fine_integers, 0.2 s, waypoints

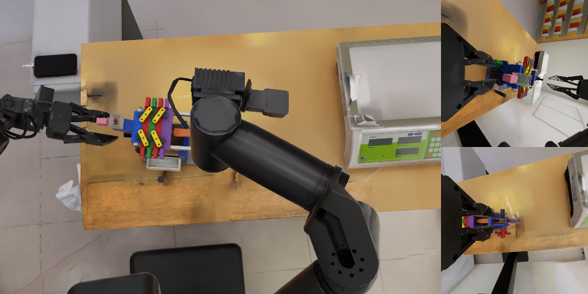R 443 -190 253, 0 5 -100, -99 13 0, 24. L 479 83 128, -11 -86 -51, -99 4 15, 37. Camera 206 -187 1113, 21 -1 -98, -6 -100 0
44303,-18969,25347,-20449,23347,595,2388,47880,8300,12842,15845,-15176,7445,3705

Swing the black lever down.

44302,-18977,25316,-20429,23360,569,2457,47785,7901,12723,15833,-15126,7408,3756
